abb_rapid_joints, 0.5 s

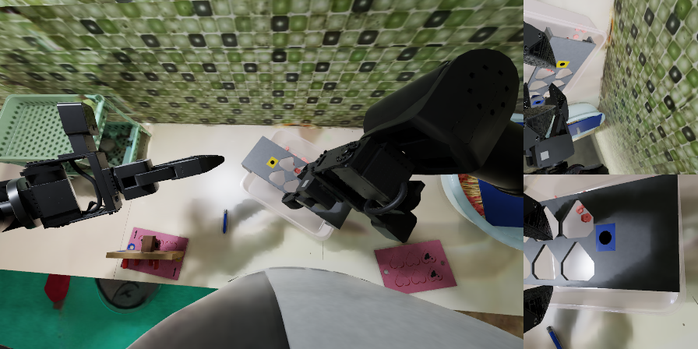R joints -47 -31 66 -123 46 -71 85, 242 2 135, 12 29 -95, -84 53 5, 50. L joints 66 59 43 -137 103 37 -19, 269 164 242, 39 -85 -34, -33 -48 81, 41. Camera 144 44 607, 26 8 -96, 6 -100 -6
T_ROB_R: MoveAbsJ [-47.0,-31.4,65.9,-122.9,45.9,-70.5,84.8], vmax, fine, tool0;
T_ROB_R: g_MoveTo 50.4;
T_ROB_L: MoveAbsJ [65.5,58.8,43.5,-136.8,103.3,37.0,-19.3], vmax, fine, tool0;
T_ROB_L: g_MoveTo 41.1;

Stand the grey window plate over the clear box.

T_ROB_R: MoveAbsJ [-47.9,-31.1,68.3,-123.4,48.1,-71.7,85.4], vmax, fine, tool0;
T_ROB_R: g_MoveTo 8.5;
T_ROB_L: g_MoveTo 42.1;
